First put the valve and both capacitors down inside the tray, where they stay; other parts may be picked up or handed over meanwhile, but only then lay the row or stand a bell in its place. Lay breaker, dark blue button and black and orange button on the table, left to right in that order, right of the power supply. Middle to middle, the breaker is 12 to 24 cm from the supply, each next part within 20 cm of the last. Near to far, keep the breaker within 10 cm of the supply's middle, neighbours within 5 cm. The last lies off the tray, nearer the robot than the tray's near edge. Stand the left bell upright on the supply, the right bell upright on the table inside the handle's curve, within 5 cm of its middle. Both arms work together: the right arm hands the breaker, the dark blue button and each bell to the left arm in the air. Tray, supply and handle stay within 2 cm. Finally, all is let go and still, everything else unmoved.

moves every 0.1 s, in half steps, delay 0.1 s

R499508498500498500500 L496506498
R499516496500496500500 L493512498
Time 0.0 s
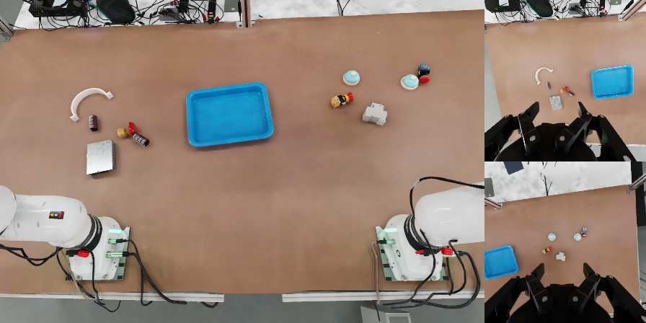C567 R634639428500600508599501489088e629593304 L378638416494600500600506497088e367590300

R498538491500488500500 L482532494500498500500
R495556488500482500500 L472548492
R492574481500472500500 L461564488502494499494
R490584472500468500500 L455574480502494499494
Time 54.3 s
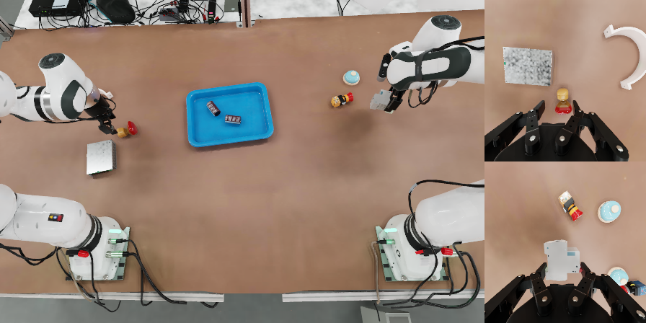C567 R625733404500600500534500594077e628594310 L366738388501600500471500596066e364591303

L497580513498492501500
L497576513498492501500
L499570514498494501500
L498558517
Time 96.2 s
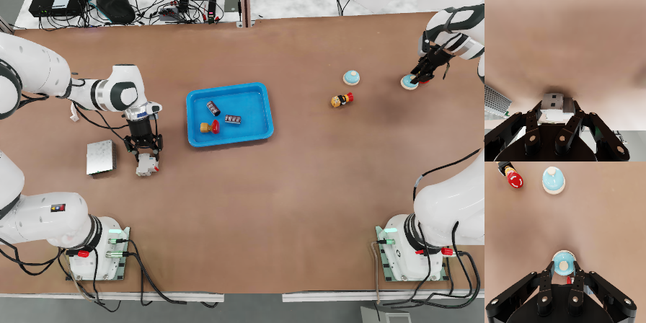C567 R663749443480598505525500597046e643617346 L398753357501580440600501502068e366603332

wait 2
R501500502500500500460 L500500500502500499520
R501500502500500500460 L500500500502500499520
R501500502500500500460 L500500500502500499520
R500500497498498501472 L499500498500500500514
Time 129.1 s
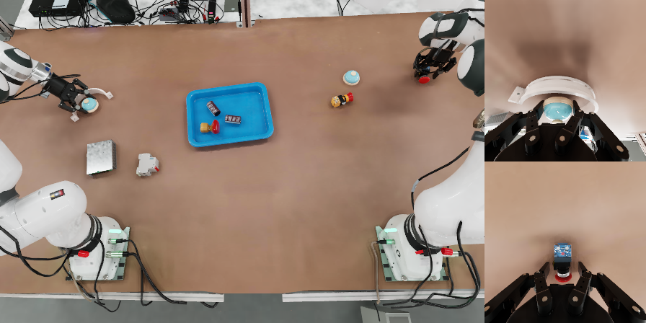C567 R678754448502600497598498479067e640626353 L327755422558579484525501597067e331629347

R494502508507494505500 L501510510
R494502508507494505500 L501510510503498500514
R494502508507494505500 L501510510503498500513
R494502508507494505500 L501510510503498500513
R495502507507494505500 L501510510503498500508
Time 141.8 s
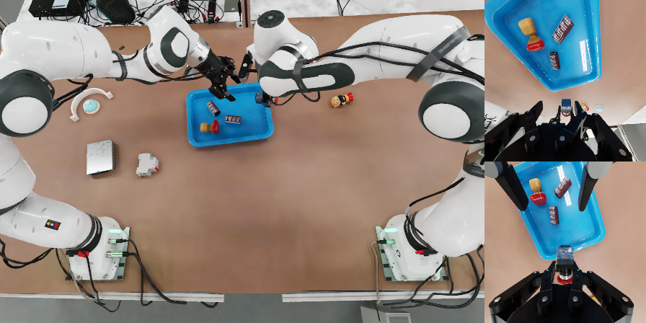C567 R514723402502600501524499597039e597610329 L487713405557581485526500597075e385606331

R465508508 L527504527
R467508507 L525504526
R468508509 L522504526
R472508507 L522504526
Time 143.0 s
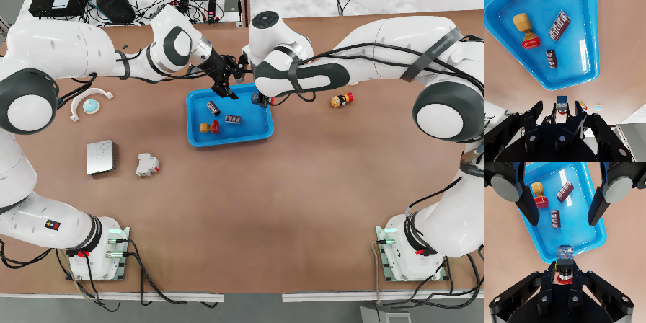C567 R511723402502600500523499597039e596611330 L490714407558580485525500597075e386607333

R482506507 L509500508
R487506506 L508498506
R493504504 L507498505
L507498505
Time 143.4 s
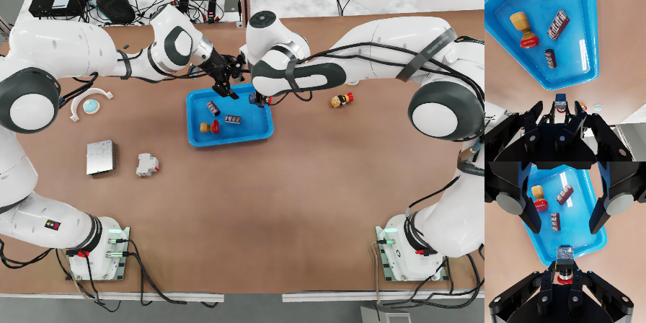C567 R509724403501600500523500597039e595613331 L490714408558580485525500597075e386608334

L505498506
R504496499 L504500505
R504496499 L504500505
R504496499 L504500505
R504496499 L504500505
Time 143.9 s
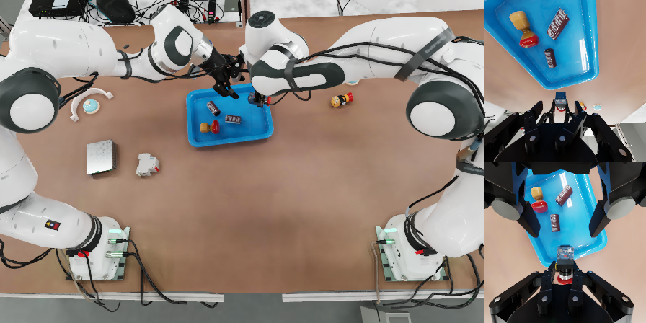C567 R508725403501600500524500597039e594614332 L490714408558580485525500597075e386608334

R504496499 L504500505
R503498497 L504500505
R503498497 L503500503
R503498497 L503500503
R503498497
R503498497
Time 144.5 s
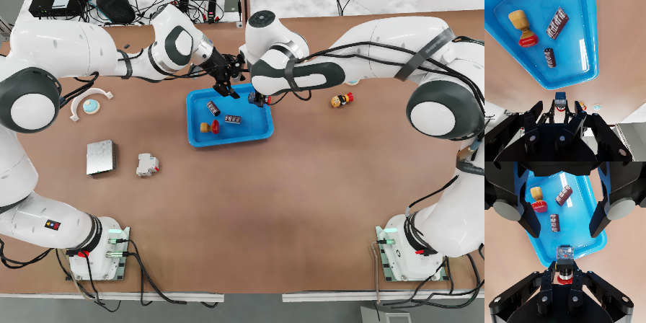C567 R508725403501600500524500597039e594614332 L491714408558580485524500597075e386608334

R503498497
R503498497 L503502500
R503498497 L506506501
R503498497 L513516497
R503498497 L522524495
R503498497 L530532493
R503498497 L535534492
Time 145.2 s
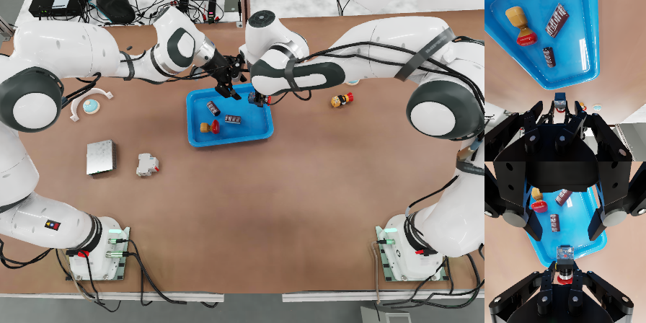C567 R508724403501600500524500597039e594613332 L492716408559580485524500597075e387609335

R503500497 L530530493
R503500497 L526526497
R503502497 L522520498
L517516499
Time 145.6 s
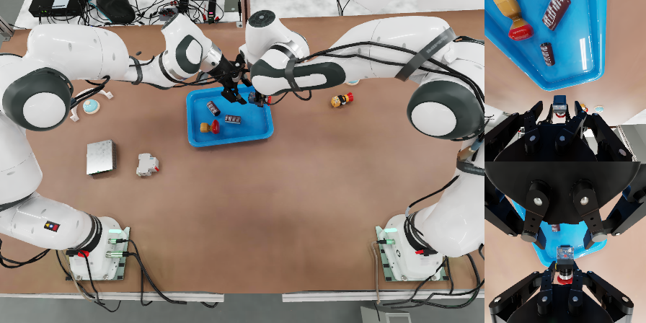C567 R508724403501600500524500597039e595613332 L497721406559580485524500597075e389612337

L513512500
L512512498
L512512498
L512512498
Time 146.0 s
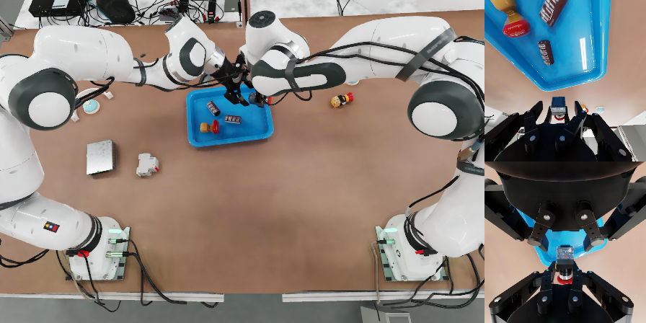C567 R509724403501600499524500597039e595613332 L499723406559580485524500597075e390614338

L512510498
L510508499
L507504499
L503502500
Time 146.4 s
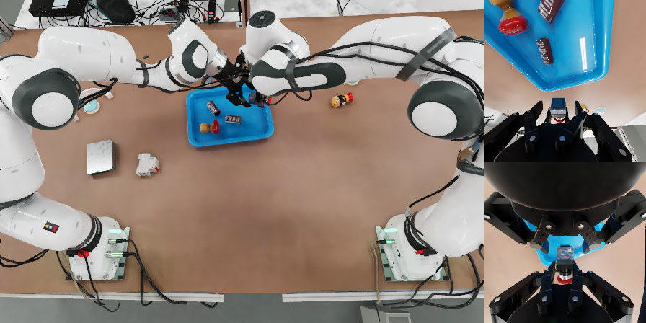C567 R509724403501600499524500597039e595613332 L500724406559580485524500597075e391615339

hold
hold
hold
L500500500501498502460
L500500500501498502460
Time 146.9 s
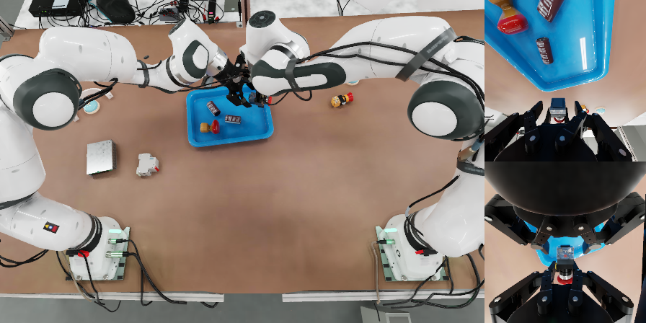C567 R509724403501600499524500597039e595613332 L501724406559580485524500597074e391615339

L500500500501500502460
L499500498501500502460
L497500500500500500460
L497500500500500500464
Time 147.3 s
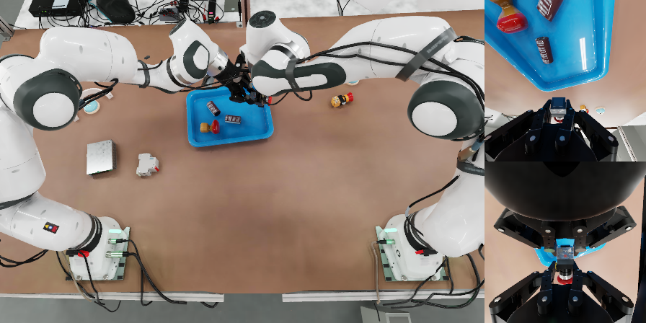C567 R509724403501600500524500597039e595613332 L501724406559580485524500597037e392615339

L497500500500500500464
L497500500500500500464
hold
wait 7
R499498498498500501530
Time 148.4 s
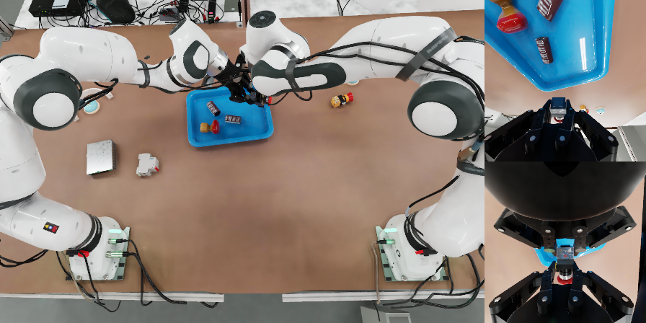C567 R509724403501600500524500597039e595613332 L501724406559580485524500597037e392615339

R499498498498500501530
R499498498498500501530
R499500498498500501522
R500500500498502501510 L502498496
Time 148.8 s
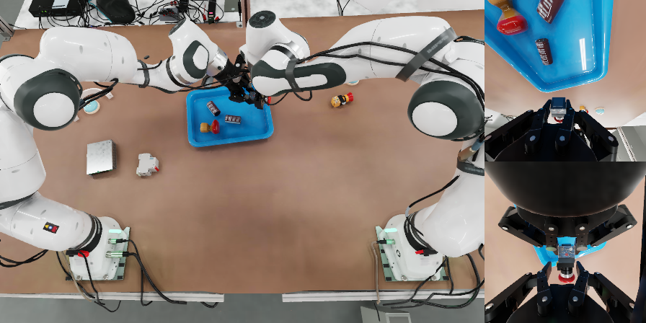C567 R509724403501600500524500597064e595613332 L500725406558580486524500597037e392615339

L503496495
L503496495
L502496496
L500496497
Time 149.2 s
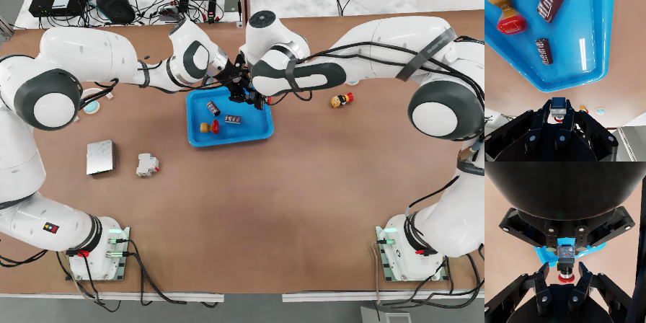C567 R508724403501600500524500597069e595613332 L501725406558580486524500597037e392615339

hold
hold
hold
R509498498
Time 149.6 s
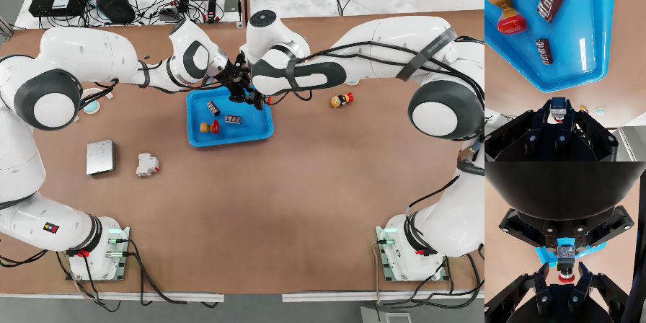C567 R509724403500600499525501597069e595613332 L501725406558580486524500597037e392615339

R515494496
R534482490 L493498501
R549470487 L486498502
R565462485 L464498507
R575458484 L444498511
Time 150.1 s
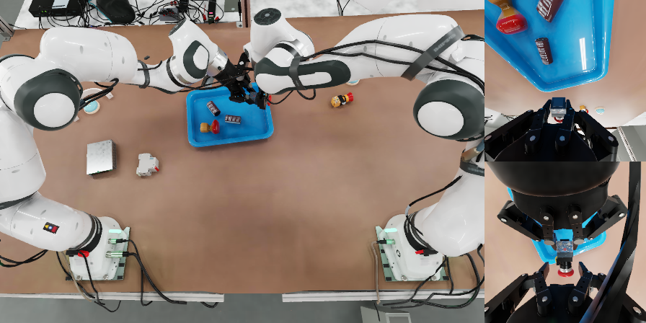C567 R513722403500600499526501596069e597611330 L501725406559580486524500597037e391615339

R586464493501494502500 L425498508
R592472504503494503500 L413496499
R573482507503494503500 L428492492
R574490516503496503492 L430492475
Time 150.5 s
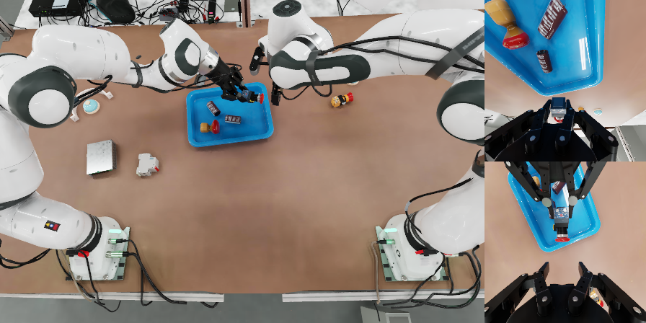C567 R524717403500600499526501596069e604605325 L492725409559579486524500597037e388613339

R573494525501496504492 L431490464500504503490
R579496533502494506492 L426492455
R586498540502494506494 L418490446500506503490
R588498543502496506494 L412490438500508503490
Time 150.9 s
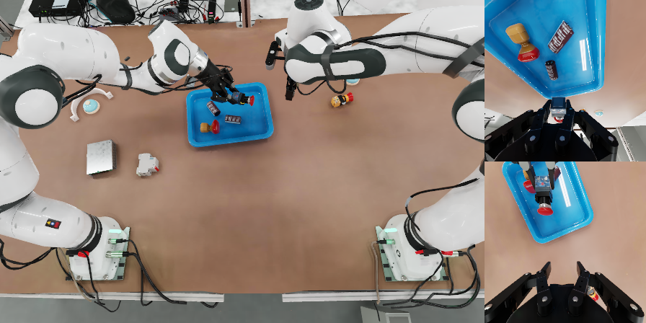C567 R536716407497600500526501597062e609602323 L484725406559579485525500597037e385609336

R587498545502496506494 L407490432500510503490
R558498529501496504500 L428490445500508503490
R555500532504494505495 L431490443501508502490
R558500535502494506495 L430490438501508502490
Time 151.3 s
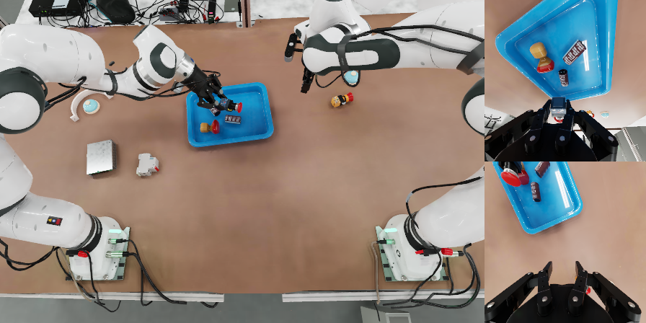C567 R548717414495600500527501596056e613601322 L473725400558580483529500596037e380604330

R570502543502494506495 L423492429500510500490
R557500533503496503500 L437492443500506503490
R558500538503496503495 L433490441500506503490
R559500539502496506495 L432490437501508502490
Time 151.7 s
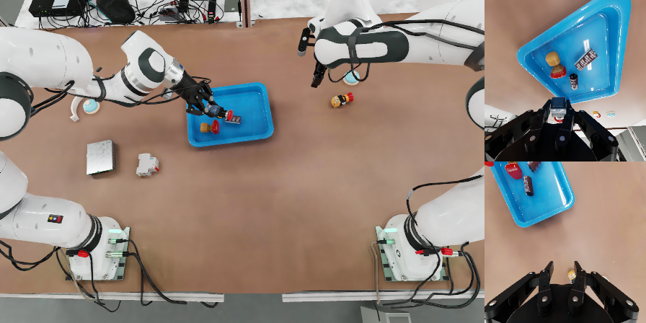C567 R558717420492600501526501596051e615600323 L465725392558579480532500595037e378600324

R567502546502494506495 L424492428501510502490
R554502536502494506500 L437492443501508502490
R556506539502494506500 L436494442501508502490
R556510542502494506500 L436494439501508502490
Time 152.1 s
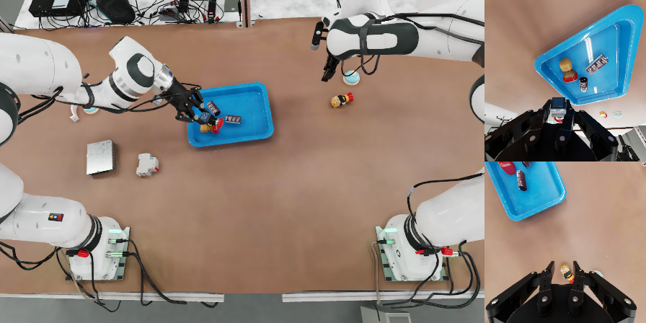C567 R568717425490599502526501596046e618600324 L457724385557579478536500593037e376596318

R564512551502494506500 L429498434501510502490
R549512543501496504500 L442498447501506504490
R550518547501496504500 L442500449501506504490
R549522553501496504500 L442502449501506502490
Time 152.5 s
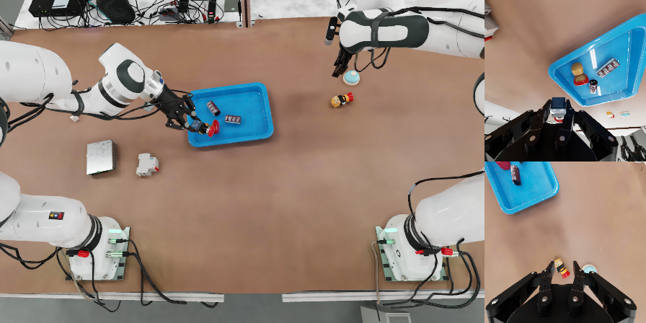C567 R578718430487599503526500596046e621601325 L449725377556579475540500592037e374594312

R558524563502494506500 L437504443501508502490
R543520555501494504500 L446502457
R546524558501494507500 L446506457
R549528561501494507500 L446510454501504502490
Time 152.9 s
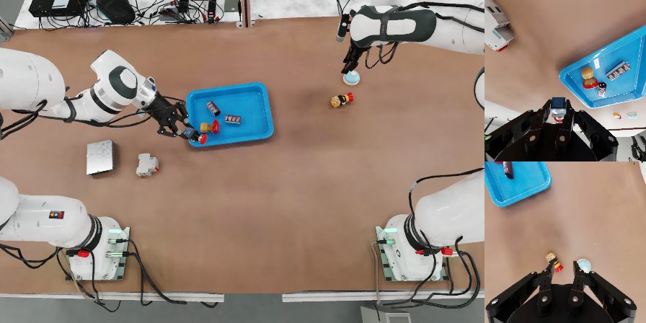C567 R587720435486599504527500596046e623602328 L443727371555579473543500590037e374592308

R549528561502494506500 L447512453501506502490
R557536565501494504500 L443520451501506502490
R551540561501494504500 L446524454
R539538556501494504500 L452522462501504502490
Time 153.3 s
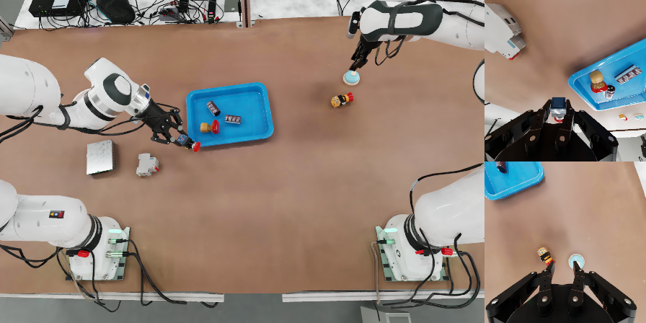C567 R596723441483599504526500596046e626604332 L437730365554579472546500589037e373592305

R530538551501496504500 L457524468
R522536545501496504500 L463524474501504502490
R518534540501494504500 L468524480
R514528535501494504500 L472522485
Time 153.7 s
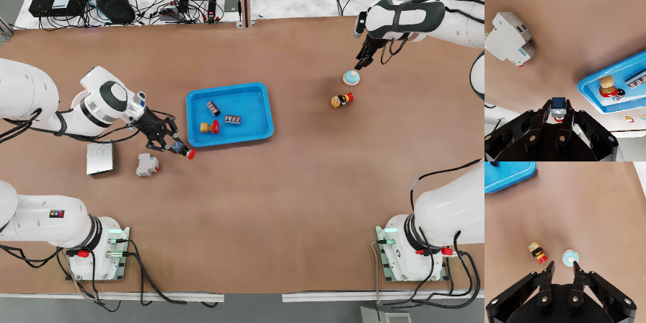C567 R602728446482598505527501596046e628608337 L432734361554579470548500588037e373592305

R510526534501494502500 L478522490
R507524530 L481524493
R505524527 L482524494
R505524527501494502500 L483526496
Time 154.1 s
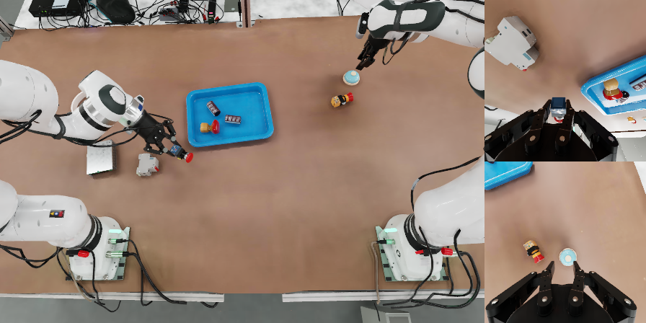C567 R604730447481598505527501596046e629609339 L430736359554579470548500588037e372592305

R505520525501494502500 L486524496
R505520525 L487526497
R505520525 L487526497
R501518523 L489524499
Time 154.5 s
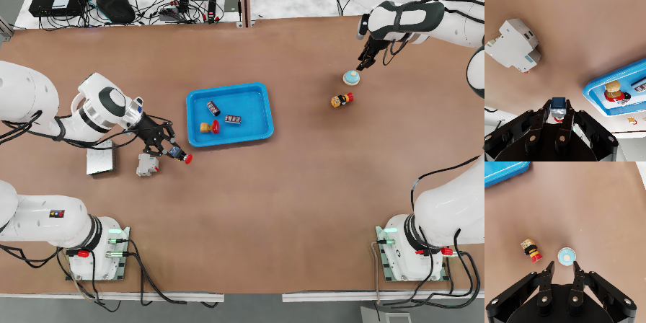C567 R605732448481598505526501596046e629610340 L429737358553579471548500588037e372592305

R498514523 L490522501
R497512521 L491518502
R495510519 L491516502
R495510519 L491514502
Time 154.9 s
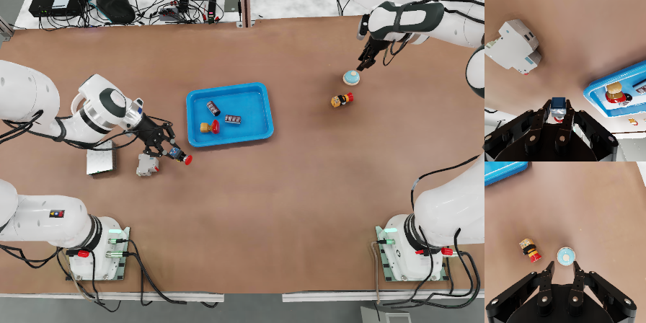C567 R606733449481598505526501596046e630611341 L429738358553579471548500588037e372592306

R497510518 L491514502
R497510518 L491514502
R497510518 L493514501
R495510519 L493514501
R497510518 L493514501
R496510517 L493512501
R496508514 L494510502
R497506513 L496510501
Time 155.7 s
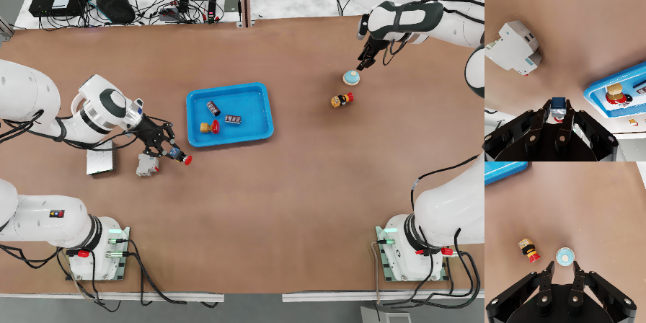C567 R606734450480598505526500597046e630611341 L428739358553580471548500588037e372592307

R497506513 L496510501
R496506511 L496510501
R498506510 L496510501
R498506507 L496510501
